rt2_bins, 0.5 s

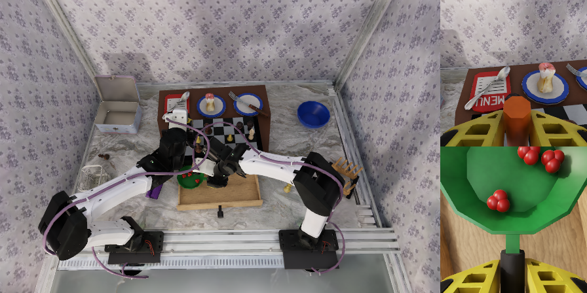R 207 33 78, 7 40 -92, 99 -15 0, 16. L 346 124 260, 97 -6 -24, -6 -100 0, 16. Camera -171 -6 974, 50 1 -86, -1 -100 -1

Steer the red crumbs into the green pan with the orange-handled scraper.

0 128 128 128 128 128 128 255 119 125 128 128 128 114 255
